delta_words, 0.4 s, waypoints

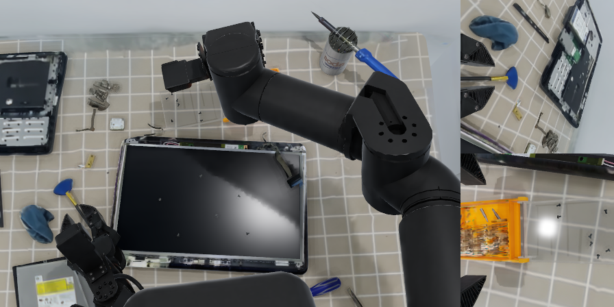R 29 1076 382, 13 99 4, -19 -1 98, 108. L -285 1069 128, -47 60 65, 82 1 58, 28. Camera 1109, 0 97 23, 100 0 0

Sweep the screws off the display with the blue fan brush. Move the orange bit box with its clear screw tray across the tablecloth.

R left 1 down 30 tipnear 1 ccw 1 tipright 1 L left 3 down 28 away 2 ccw 1 tipright 1 close 1
